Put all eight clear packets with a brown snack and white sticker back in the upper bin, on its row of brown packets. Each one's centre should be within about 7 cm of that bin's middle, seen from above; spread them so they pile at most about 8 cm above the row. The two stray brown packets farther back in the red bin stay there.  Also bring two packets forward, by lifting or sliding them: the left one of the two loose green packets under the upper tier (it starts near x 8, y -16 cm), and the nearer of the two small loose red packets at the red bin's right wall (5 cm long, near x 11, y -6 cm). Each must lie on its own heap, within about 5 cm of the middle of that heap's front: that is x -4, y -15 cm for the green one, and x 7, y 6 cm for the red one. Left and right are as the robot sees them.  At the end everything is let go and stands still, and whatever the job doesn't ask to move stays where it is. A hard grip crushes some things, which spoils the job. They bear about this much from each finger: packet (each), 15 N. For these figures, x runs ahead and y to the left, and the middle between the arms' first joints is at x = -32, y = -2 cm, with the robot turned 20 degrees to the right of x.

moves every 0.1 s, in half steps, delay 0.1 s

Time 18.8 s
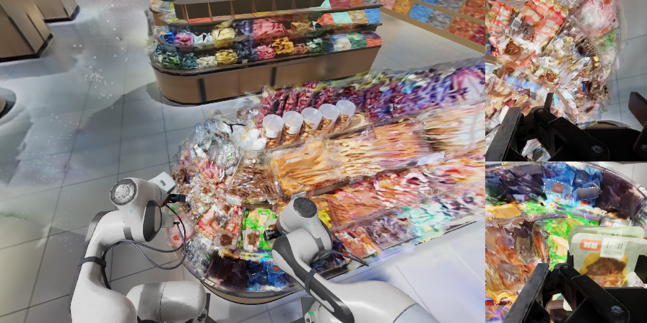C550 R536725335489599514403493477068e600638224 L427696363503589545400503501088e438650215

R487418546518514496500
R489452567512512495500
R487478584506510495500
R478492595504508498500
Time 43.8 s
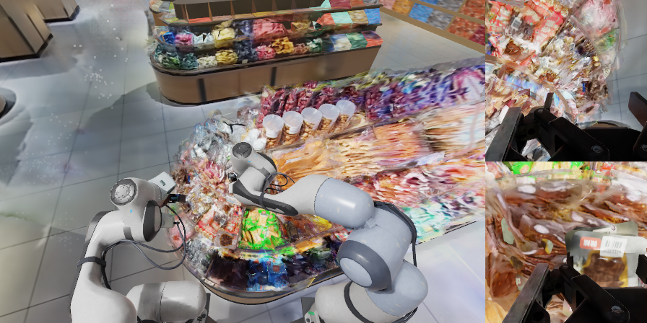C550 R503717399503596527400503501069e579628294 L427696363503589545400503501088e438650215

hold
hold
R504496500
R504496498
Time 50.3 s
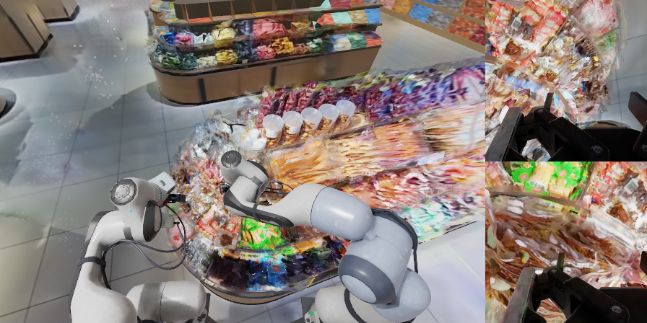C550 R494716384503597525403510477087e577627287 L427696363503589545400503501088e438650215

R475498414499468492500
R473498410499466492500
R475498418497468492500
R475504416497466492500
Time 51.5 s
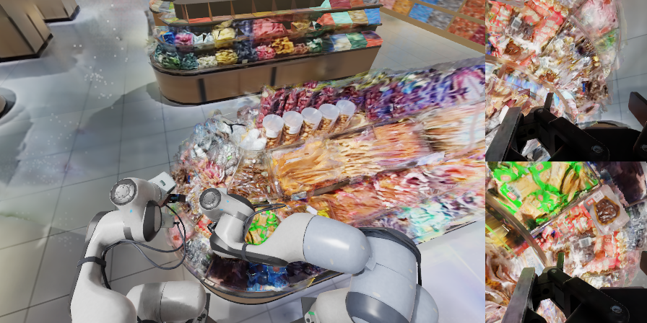C550 R481726352506597524432522430087e574626276 L427696363503589545400503501088e438650215

R479578490496464496500
R475578493496466496500
R473590489494464497500
R471594487492462497500
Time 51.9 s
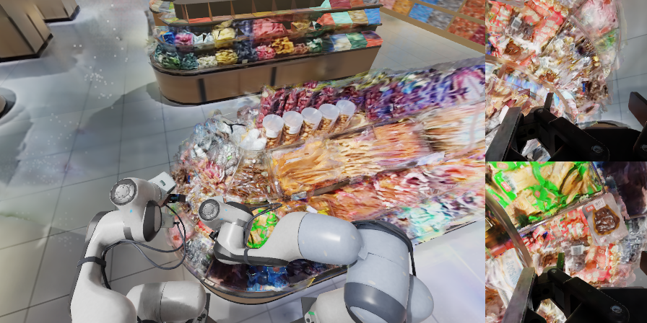C550 R481736350508596526446526420087e573627281 L427696363503589545400503501088e438650215

R472588487492464497500
R473592489492464497500
R475594493492464497500
R475588493494468497500
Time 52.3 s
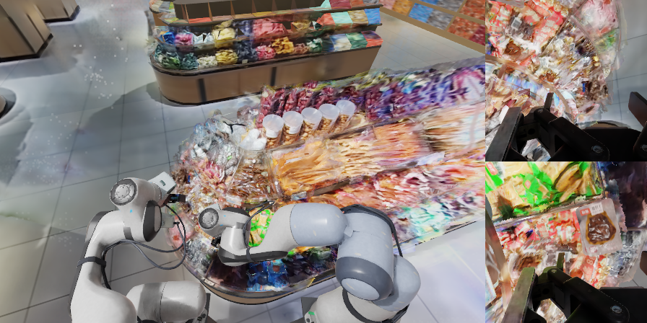C550 R479749349508596525461526412087e572630293 L427696363503589545400503501088e438650215

R479590496494474499500
R480586500494478501500
R480576504494484503500
R482556504496490502500
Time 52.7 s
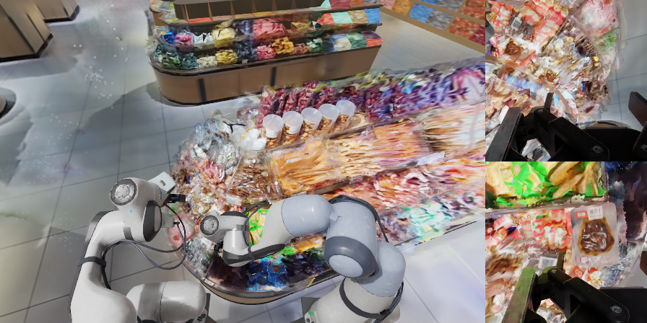C550 R479762348508597524475526407087e569634303 L427696363503589545400503501088e438650215

R481544506496496504500
R479534508
R479528508
R481526508
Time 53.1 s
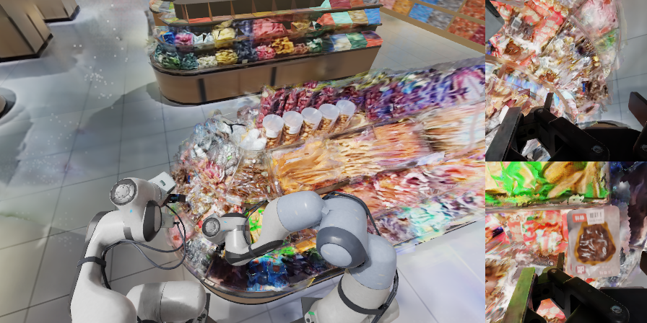C550 R479770349508597523478525406087e567638308 L427696363503589545400503501088e438650215

R481524506
R481522506
R481520506
R481520506
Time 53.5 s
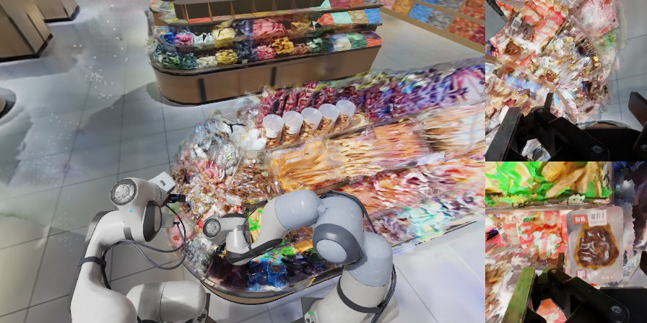C550 R479773350508597523478525406087e566639311 L427696363503589545400503501088e438650215

R481516506
R480512504
R480506504
R482502502
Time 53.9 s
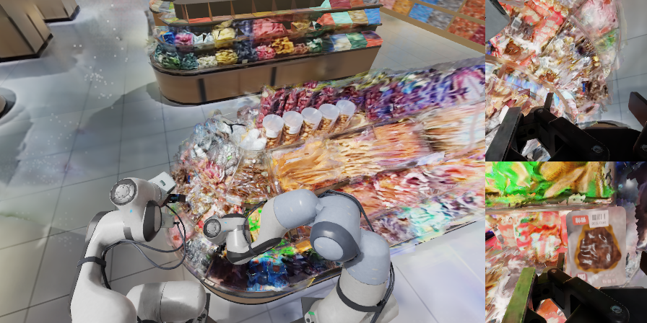C550 R479775350508597523478524405087e565641312 L427696363503589545400503501088e438650215

R482502502
R482502502
R484502502
R490502501
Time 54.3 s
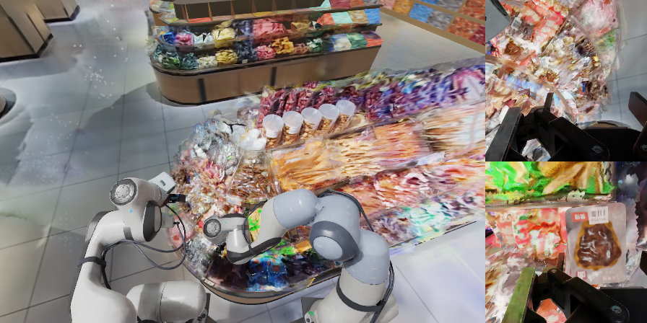C550 R478775351507597523478524406087e565641312 L427696363503589545400503501088e438650215

R494502501
hold
hold
hold
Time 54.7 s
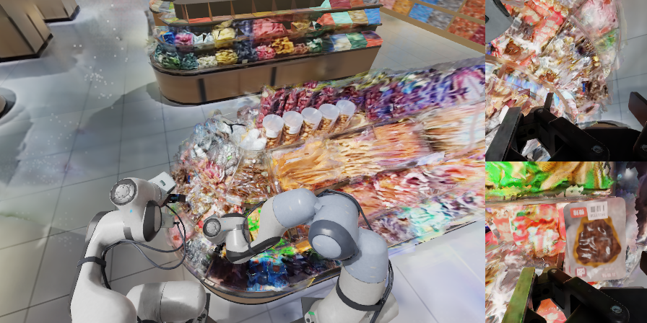C550 R477776351506597523477523406087e565642313 L427696363503589545400503501088e438650215

hold
R504504504
R505508506500498498500
R505510506
R505514506
R505516506
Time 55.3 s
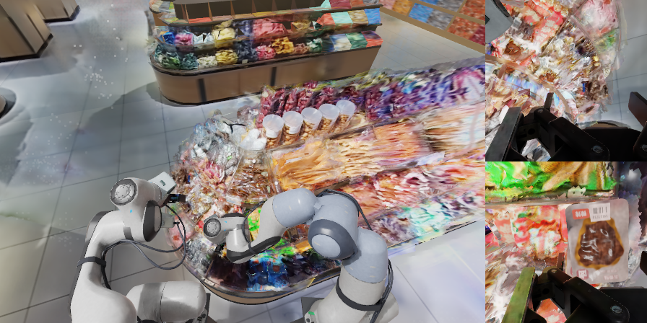C550 R478777351506597523477524406087e565642314 L427696363503589545400503501088e438650215

R505514506
R503514506500498500500
R503516508
R501512506
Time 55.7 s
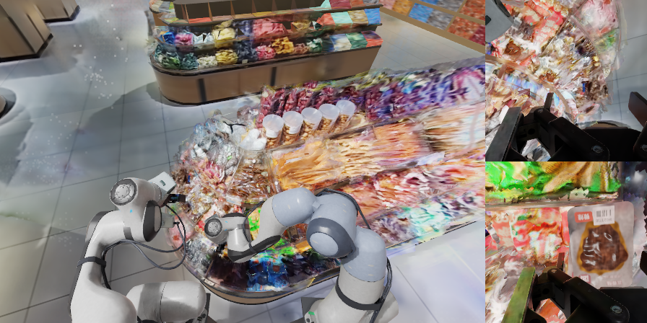C550 R478779352506597523478524405087e564643315 L427696363503589545400503501088e438650215

R500514504
R500514504
R500516504
R500518504
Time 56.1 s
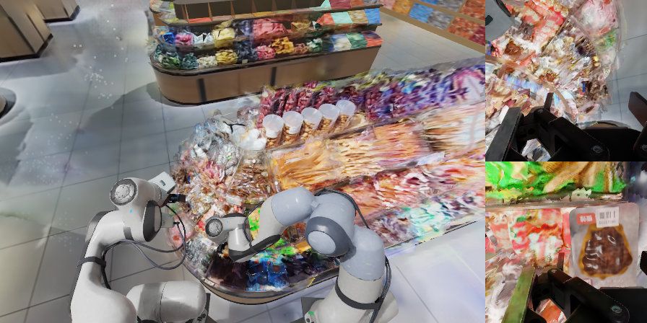C550 R479781353506597523478524405087e564644316 L427696363503589545400503501088e438650215

R500518502500498500491
R502516502500498500491
R502512500500500500492
R502506500
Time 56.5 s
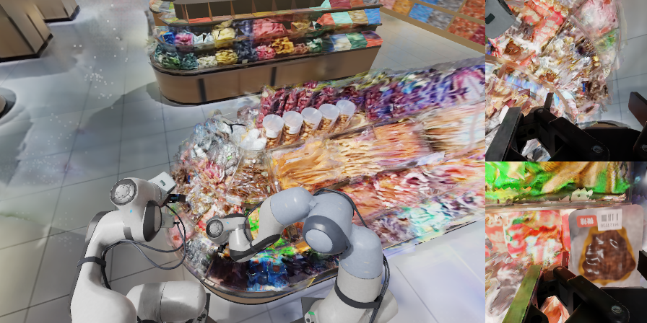C550 R479783354506597523479524405078e563645317 L427696363503589545400503501088e438650215

hold
hold
hold
R500498500500500500489
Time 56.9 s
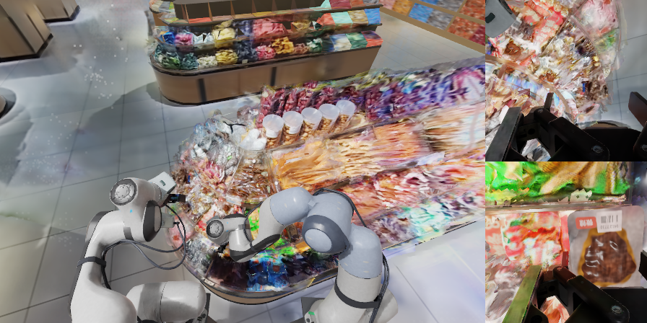C550 R479784353506597523479524405079e563646317 L427696363503589545400503501088e438650215

R500498500500500500489
R500498500500508502489
R500498500500516504500
R500498500501522506500
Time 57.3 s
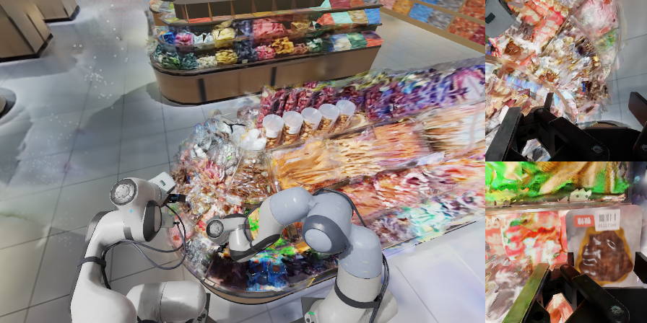C550 R479784354506597523477524406068e563646317 L427696363503589545400503501088e438650215

R502498500501526506500
R502498500501528506500
R504498500501528506500
R504498498501528506500
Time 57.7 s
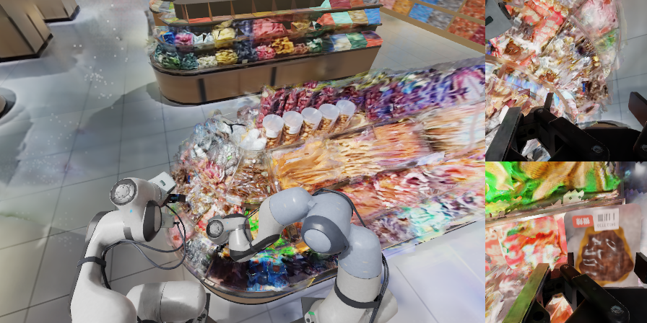C550 R478784354506597523465524409068e563646317 L427696363503589545400503501088e438650215

R506496497501530506500
R508496497500522504500
R510496499500516502500
R510496499498510500500
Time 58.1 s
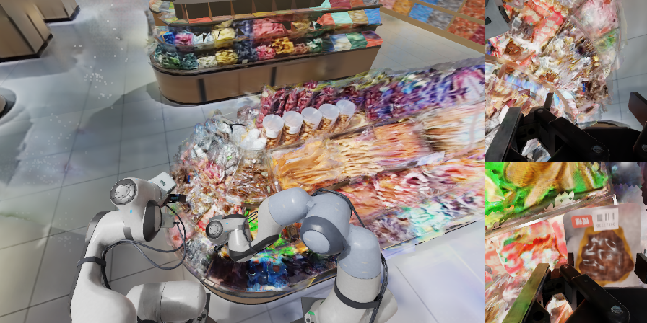C550 R478784354505597524454524414068e562646317 L427696363503589545400503501088e438650215

R512496499498506500500
R512494499
R512494499
R512494499
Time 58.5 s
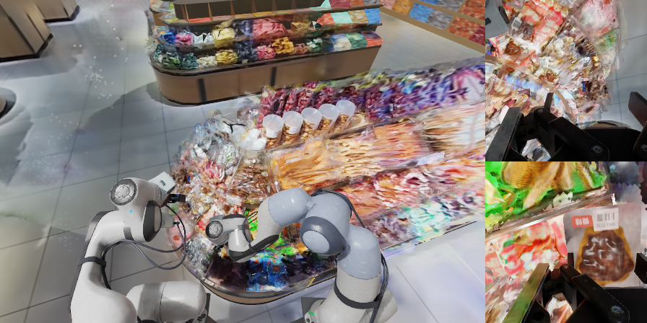C550 R478784354505597524453523415068e562646317 L427696363503589545400503501088e438650215

R512494497
R512496497
R512496497
R510496497
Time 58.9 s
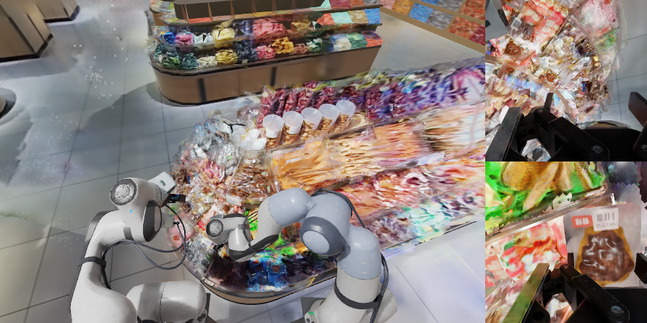C550 R478784354505597523450522416068e562646317 L427696363503589545400503501088e438650215

R510496497
R510496497
R510498497
R510498497
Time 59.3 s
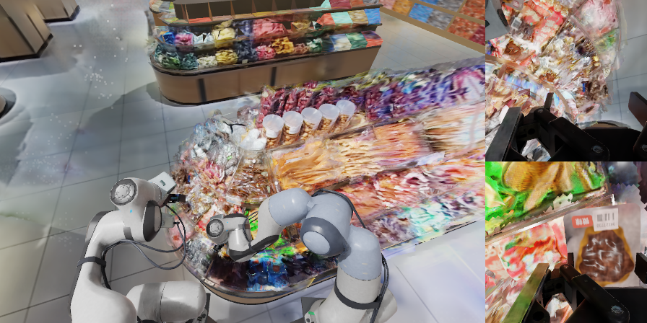C550 R478784354505597523451522416068e562645316 L427696363503589545400503501088e438650215

R508500497
R504500500
hold
hold
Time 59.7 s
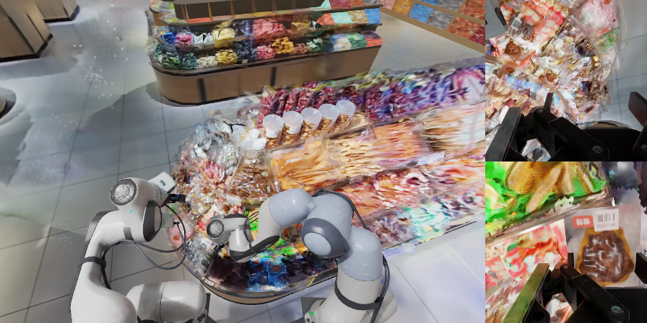C550 R479784353505597523452523416068e562645315 L427696363503589545400503501088e438650215

hold
R502502500
hold
R500502502500500498505
R500502502500500498505
R500502502500500498505
R490500499
R490498499
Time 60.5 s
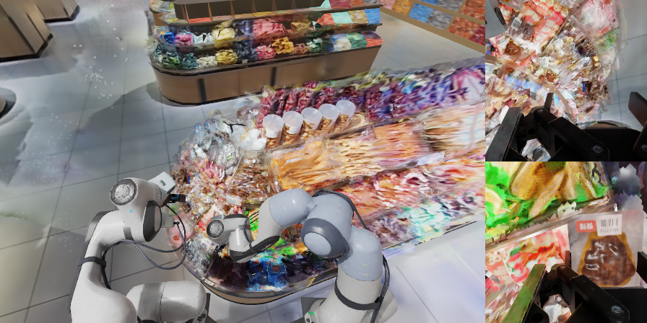C550 R480784353507597523452524416073e562644315 L427696363503589545400503501088e438650215

R490498499
R490498499
R490498499
R490498499
R490498499
R490498501500500504494
R490500501500500502494
R492500501500500502495
R496502502
